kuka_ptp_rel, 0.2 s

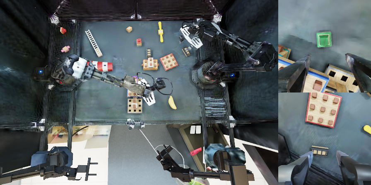R joints -45 -24 41 2 69 98, 155 -299 132, 2 4 -100, 80 60 4, 47. L joints -17 36 -24 10 66 -46, -138 -71 77, 10 -25 -96, -91 -41 1, 55. Camera -310 -5 1035, 19 -1 -98, -1 -100 1

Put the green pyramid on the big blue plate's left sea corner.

R: PTP_REL {A1 -0.26, A2 -0.11, A3 0.30, A4 -0.10, A5 -0.06, A6 0.12}
R: GRIP(48.2)
L: PTP_REL {A1 -0.05, A2 0.66, A3 -0.88, A4 0.02, A5 0.82, A6 -0.46}
L: GRIP(53.8)
